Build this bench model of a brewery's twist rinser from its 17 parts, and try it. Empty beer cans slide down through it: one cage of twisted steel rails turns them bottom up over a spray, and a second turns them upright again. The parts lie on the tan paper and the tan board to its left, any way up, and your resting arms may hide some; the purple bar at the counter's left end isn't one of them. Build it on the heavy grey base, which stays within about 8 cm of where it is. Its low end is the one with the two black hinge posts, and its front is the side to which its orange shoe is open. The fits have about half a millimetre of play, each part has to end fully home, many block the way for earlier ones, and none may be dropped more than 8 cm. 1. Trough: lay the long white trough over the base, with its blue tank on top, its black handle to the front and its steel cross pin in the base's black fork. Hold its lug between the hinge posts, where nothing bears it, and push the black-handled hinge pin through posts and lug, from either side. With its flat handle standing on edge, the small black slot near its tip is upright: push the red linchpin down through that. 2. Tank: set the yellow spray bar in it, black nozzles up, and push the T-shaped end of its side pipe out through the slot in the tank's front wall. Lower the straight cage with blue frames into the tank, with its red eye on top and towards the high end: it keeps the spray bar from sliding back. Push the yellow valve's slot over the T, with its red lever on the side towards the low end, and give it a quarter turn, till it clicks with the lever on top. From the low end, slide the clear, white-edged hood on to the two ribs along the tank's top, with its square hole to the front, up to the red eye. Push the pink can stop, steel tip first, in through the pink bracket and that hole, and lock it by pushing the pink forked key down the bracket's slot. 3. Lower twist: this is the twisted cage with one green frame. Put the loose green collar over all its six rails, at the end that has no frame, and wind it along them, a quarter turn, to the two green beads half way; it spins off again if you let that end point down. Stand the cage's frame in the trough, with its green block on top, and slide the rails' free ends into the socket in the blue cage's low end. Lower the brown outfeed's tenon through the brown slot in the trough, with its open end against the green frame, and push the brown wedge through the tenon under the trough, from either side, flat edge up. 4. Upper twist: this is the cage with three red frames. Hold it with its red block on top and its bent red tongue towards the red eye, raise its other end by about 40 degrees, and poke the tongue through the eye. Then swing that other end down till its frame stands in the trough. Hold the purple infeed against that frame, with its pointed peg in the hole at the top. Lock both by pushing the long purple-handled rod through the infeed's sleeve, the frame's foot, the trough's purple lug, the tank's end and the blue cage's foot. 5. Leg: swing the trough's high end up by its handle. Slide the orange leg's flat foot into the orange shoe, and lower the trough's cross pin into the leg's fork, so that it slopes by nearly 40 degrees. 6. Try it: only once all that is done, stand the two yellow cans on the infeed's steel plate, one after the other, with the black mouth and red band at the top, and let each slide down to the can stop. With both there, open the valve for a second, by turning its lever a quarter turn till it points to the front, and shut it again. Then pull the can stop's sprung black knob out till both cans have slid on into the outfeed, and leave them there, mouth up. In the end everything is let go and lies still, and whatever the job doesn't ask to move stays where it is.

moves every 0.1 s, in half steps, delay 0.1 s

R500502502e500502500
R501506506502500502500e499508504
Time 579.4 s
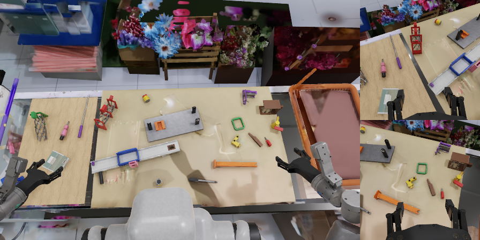C566 R594714314467558574591500541073e600720201 L378718305529559576594498466072e381718191

R500514514503500504500e499516506
R499520520503502508500e501524510
R496526528505502511500e500532516
R493530535506500513500e499538520
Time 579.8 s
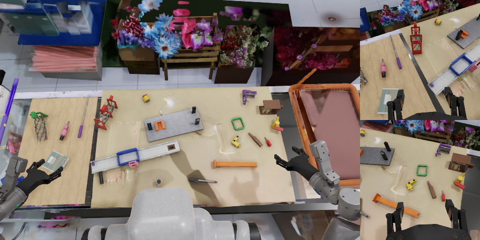C566 R595718317465556575592503540073e600723203 L378718305529559576594498466072e381718191

R487534541506500513500e499544526
R482536548506500515500e498546530
R471538555508498515500e497548536
R462538562508496515500e497550542
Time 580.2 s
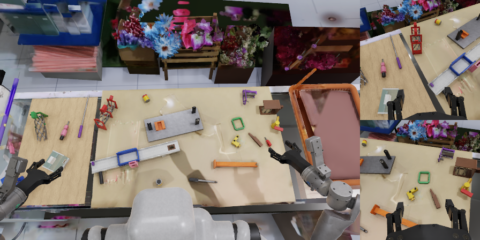C566 R592725326461549578591510540073e600732208 L378718305529559576594498466072e381718191

R449536566508494517500e498550548
R439532569508494517500e497548552
R429528570508492515500e495546556
R418524570506490513500e494544562
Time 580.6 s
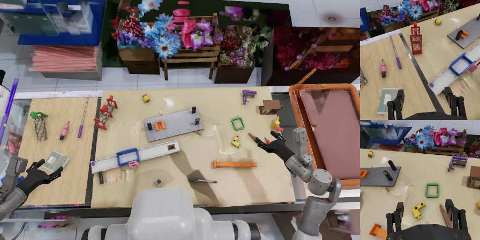C566 R582733340453540579588518543073e599742218 L378718305529559576594498466072e381718191

R411520569507490511500e496538566
R405512567507488509500e494534566
R400508560507488509500e494528566
R398502556507488507500e494522566
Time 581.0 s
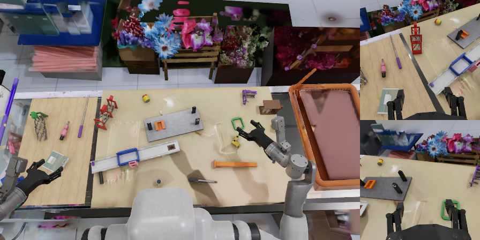C566 R564738354446534577584522550073e598749230 L378718305529559576594498466072e381718191

R397502547505488505500e494518564
R402498540506488503500e494512562
R407496533504488501500e495508558
R416494528504490499500e495506556
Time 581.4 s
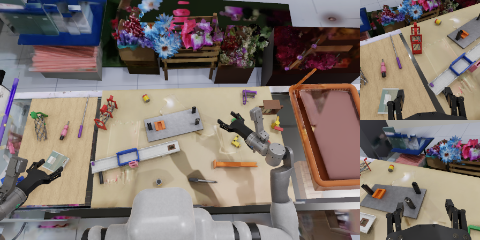C566 R544739363439530574579522557073e597752242 L378718305529559576594498466072e381718191

R425494523504492499500e496502548
R435496516504492499500e495500540
R448496512502494498500e496500532
R463496509502496498500e497500524
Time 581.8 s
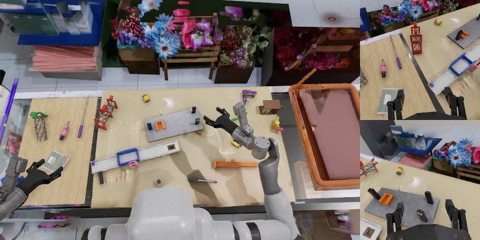C566 R530738367436529571576520561073e596753251 L378718305529559576594498466072e381718191

R477498503e498500514
R492498503e499500506
hold
hold
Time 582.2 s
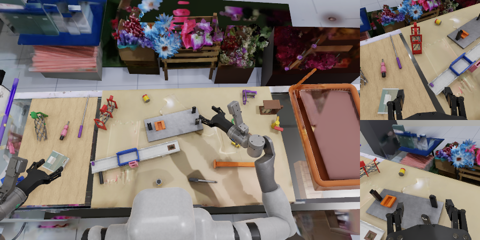C566 R526738368435529570576519563073e596753254 L378718305529559576594498466072e381718191

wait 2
R498502504e498502502
R490508513498502504500e493506511
R478518527495502509500e485510522
R463526540492502513500e475514535
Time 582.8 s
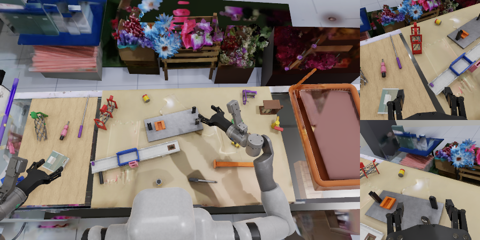C566 R524739370435528570576521562073e594754256 L378718305529559576594498466072e381718191

R447534550490504513500e468516546
R428540555490502513500e460516557
R408546557488500513500e453512567
R388552556487500508500e448506576
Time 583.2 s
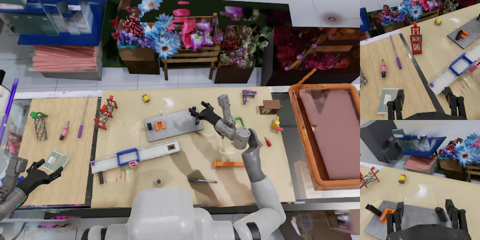C566 R513747381434527570575532558073e587756266 L378718305529559576594498466072e381718191

R371556550488498502500e443498581
R360558543488496497500e439490585
R358558536489496491500e435480586
R363556529494496485500e433470584
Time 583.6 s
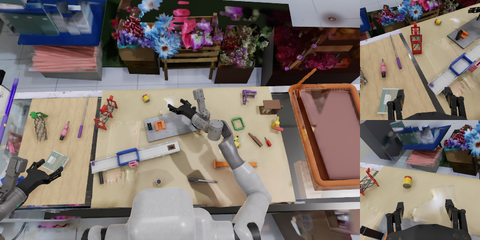C566 R487760391434533567575538554073e576756282 L378718305529559576594498466072e381718191

R374552524499498478500e435462580
R391548520502500472500e436454575
R411538521506500470500e437450567
R434530526510502469500e442448557
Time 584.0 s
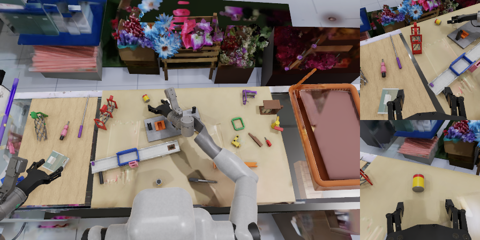C566 R463772396440545567580527554073e562748297 L378718305529559576594498466072e381718191

R456520531512504471500e450448548
R472510531513504473500e457452539
R486502528515504478500e464460530
R491496523512504483500e473470519
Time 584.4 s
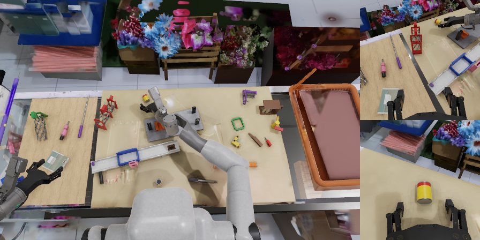C566 R455776402452550572585506552073e553739307 L378718305529559576594498466072e381718191

R496496516507502489500e482482512
R497496506e493492505
hold
hold
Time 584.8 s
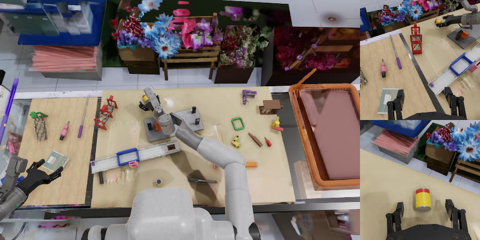C566 R454775404456549575586498551073e550735309 L378718305529559576594498466072e381718191

hold
hold
R498502504500500500482
R493502505500500500482
R492502503500500500489
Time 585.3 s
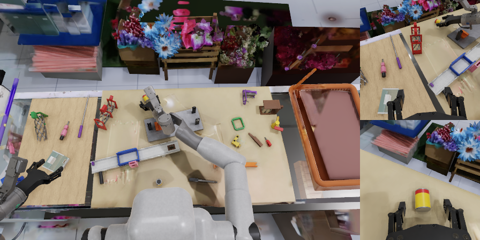C566 R454776405457550575586498551062e549735309 L378718305529559576594498466072e381718191

R494502503
R495504505
R495504505
R496502503
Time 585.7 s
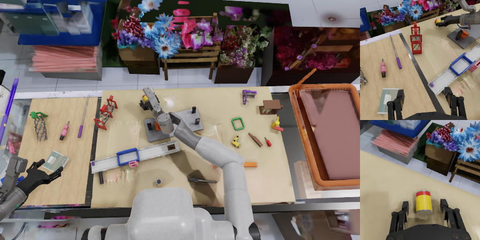C566 R453776406457550575586498551055e547735309 L378718305529559576594498466072e381718191

R496502503
R495502505
R495504505
R498504504
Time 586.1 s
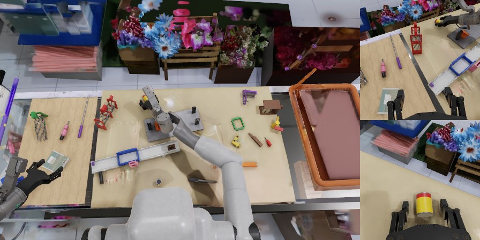C566 R452777407457549575586498551055e546735309 L378718305529559576594498466072e381718191

R496504503
R496502503
R496502503
R495502505
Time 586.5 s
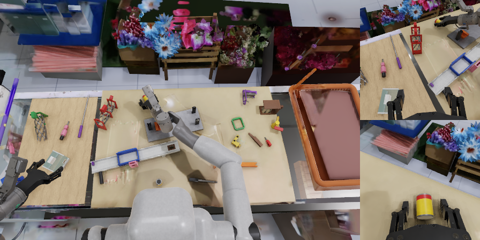C566 R452777408457550575586498551055e545735310 L378718305529559576594498466072e381718191

R496502503
hold
hold
hold
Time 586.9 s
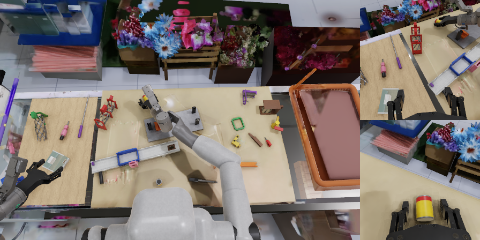C566 R451778408457550575586498551055e544735310 L378718305529559576594498466072e381718191

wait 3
R500500500500500500460
R500500500500500500460
R500500500500500500460
R500500500500500500474
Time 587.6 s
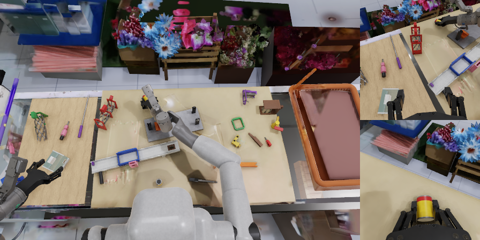C566 R451778408456549575586498551027e544734310 L378718305529559576594498466072e381718191

R500500500500500500474
R500500500500500500474
R500466500
R500430500
R499406504
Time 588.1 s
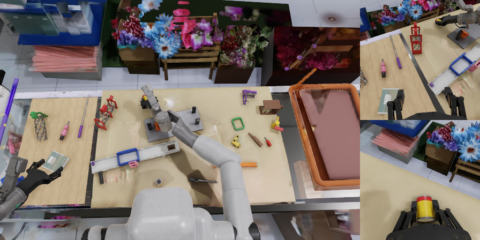C566 R451774408457550575586498551027e545733310 L378718305529559576594498466072e381718191

R500406502
R500444502
R500478502
hold
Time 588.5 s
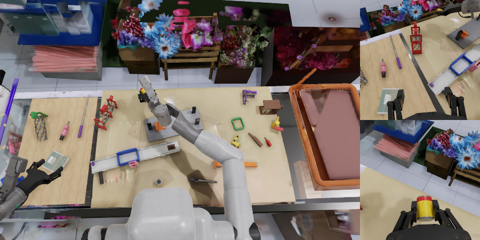C566 R451760408456549575586498551027e547729312 L378718305529559576594498466072e381718191

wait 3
R502494498502498500490e508498501
R503474494512488502490e530486504
R502452484522474501490e560470506
R509444465529464498490e584454503
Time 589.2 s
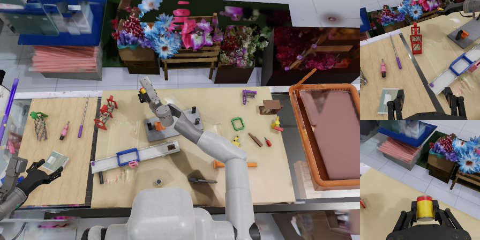C566 R451757407451545575582496557027e552726312 L378718305529559576594498466072e381718191

R517454434529454496490e601440495
R529478397523446493490e615432482
R547504365515442492490e619430467
R561524338507442491490e617432452
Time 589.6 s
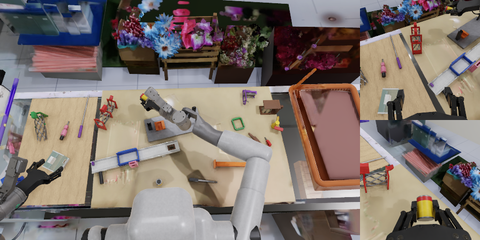C566 R454750390427534559557483580027e572715310 L378718305529559576594498466072e381718191

R573534324499446494490e606438441
R571528322492450499490e593448435
R565518339490460501490e574460439
R548506373492472503490e555472449
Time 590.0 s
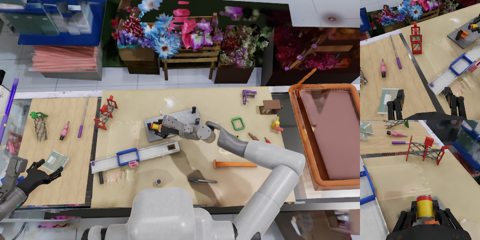C566 R468755353410536526522484596027e592704299 L378718305529559576594498466072e381718191

R528500423496482503490e530484468
R512500469498492500490e512494487
R503500494
hold
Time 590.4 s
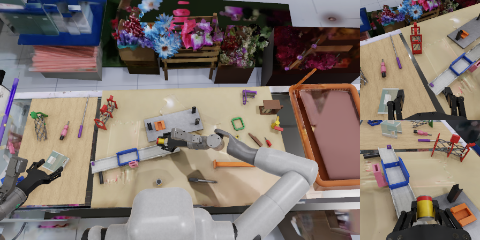C566 R473756339408535515511487599027e599701293 L378718305529559576594498466072e381718191

hold
hold
R516526466499492494490e512500487
R557582384490476481490e533500460
R591616322479464473490e546500439
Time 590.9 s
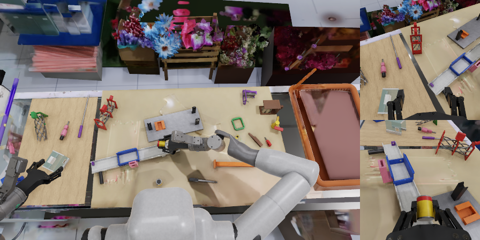C566 R476760333409539509505487599027e600701291 L378718305529559576594498466072e381718191

R578588345480472479490e537500446
R535534432491490491490e517500474
R506506485
hold
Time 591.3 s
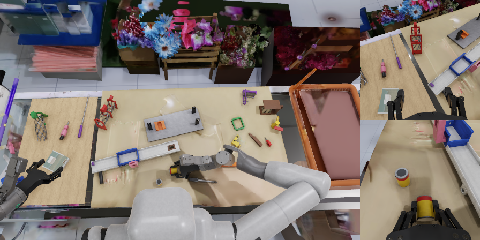C566 R487774309414550491488498599027e606701283 L378718305529559576594498466072e381718191

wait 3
R500502500
R500506500
R500508500
R500508500
R502508500
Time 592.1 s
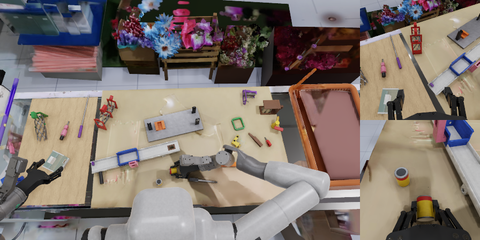C566 R487775309414550491488497599027e606701283 L378718305529559576594498466072e381718191

R502508500
R500508500
R500508500
R500508500
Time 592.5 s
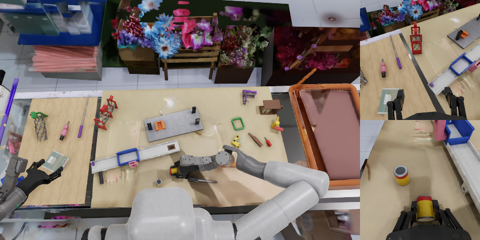C566 R487776310414550491488497599027e606702284 L378718305529559576594498466072e381718191

R500510500
R500510498
R502508498
R502504500
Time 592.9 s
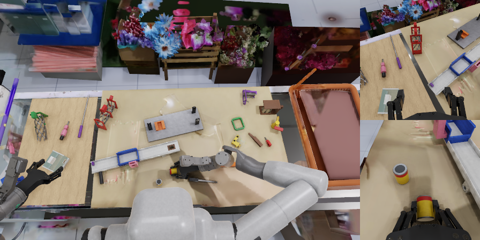C566 R487777309414550491488497599027e605702284 L378718305529559576594498466072e381718191

hold
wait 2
R500504498
R500506498
hold
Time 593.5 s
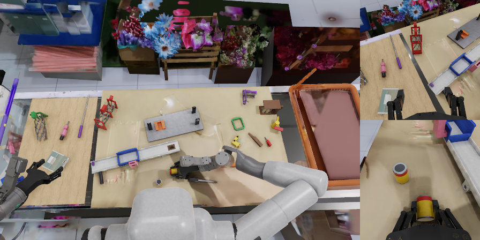C566 R487778309414550491488497599027e605702284 L378718305529559576594498466072e381718191

hold
hold
hold
R500500500
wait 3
R500500500500500500514
R500500500500500500514
R500500500500500500512
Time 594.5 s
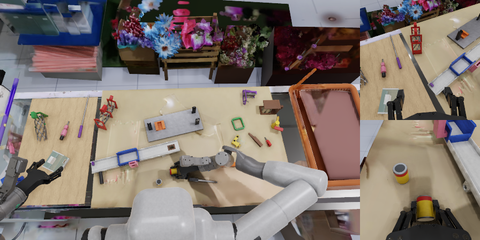C566 R487778309414550491488497599032e605702284 L378718305529559576594498466072e381718191

hold
hold
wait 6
R500470500
R500440500
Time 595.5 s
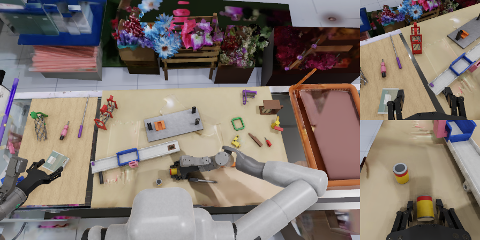C566 R487777309414550491488498599040e606702284 L378718305529559576594498466072e381718191

R499422504
R499422504
R499452504
R498482502
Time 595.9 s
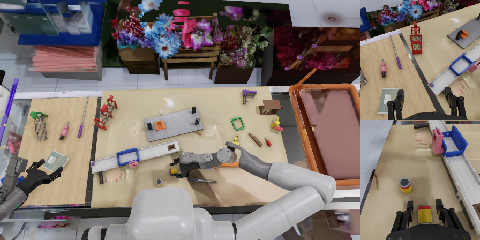C566 R487764309414550491488498599040e608698279 L378718305529559576594498466072e381718191

hold
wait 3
R496498501498500498500e497494506
R485496504495502491500e485480524
R475498507492502481500e466456546
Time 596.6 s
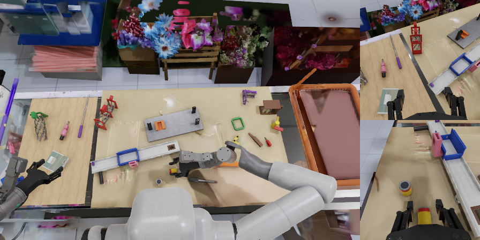C566 R486763310415551491489499599040e607696281 L378718305529559576594498466072e381718191

R475502503492500469500e448432558
R488512502491502457500e434412556
R510518503495506447500e426396545
R531522506499508443500e422390526
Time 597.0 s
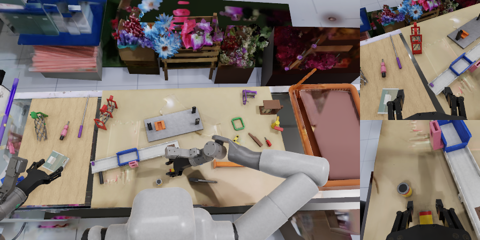C566 R483765310430570488494510599040e597683290 L378718305529559576594498466072e381718191

R547518508503508446500e426398509
R551512511506508456500e438418498
R535504510506504472500e461448493
R515502506502502488500e484480498
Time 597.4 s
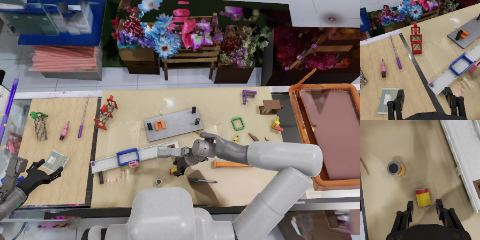C566 R491768311457590492504510599040e584665293 L378718305529559576594498466072e381718191

R504500502
hold
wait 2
R504504499501500494500e488492502
R514512488501502476500e457474509
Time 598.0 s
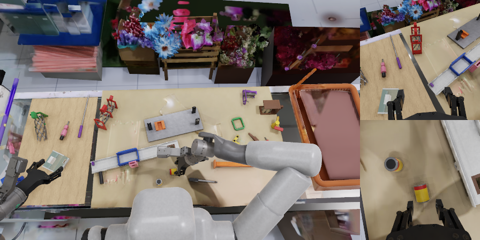C566 R493768311460591493505510599040e580662293 L378718305529559576594498466072e381718191

R530520474504504454500e420456514
R547518460508500438500e392446510
R566512454508494435500e383448501
R568502460507490442500e398458493
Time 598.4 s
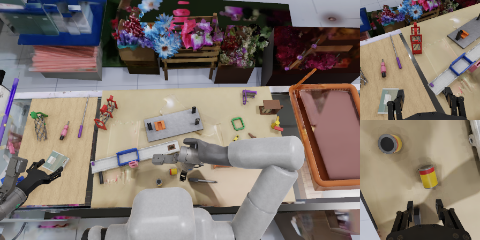C566 R502772305495600496511505599040e566654295 L378718305529559576594498466072e381718191

R547496476507492461500e432476493
R517496490504496484500e470490496
hold
hold
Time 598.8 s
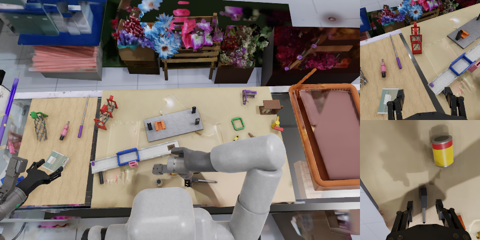C566 R510772301518598500508499600040e553649294 L378718305529559576594498466072e381718191

hold
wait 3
R500508500500498500479
R500512500500498500479
R502514500500500498487
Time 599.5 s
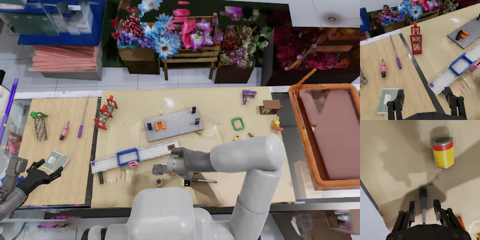C566 R509772301517598500507499600027e553649294 L378718305529559576594498466072e381718191

R502512500e484498500
R502512500e488498500
R504510502
R504508501
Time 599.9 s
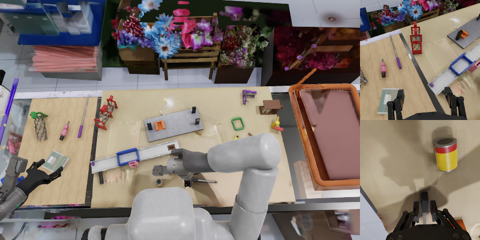C566 R510775301518598500507499600020e550650294 L378718305529559576594498466072e381718191

R502508500
R502508500
R502508500
R502508500
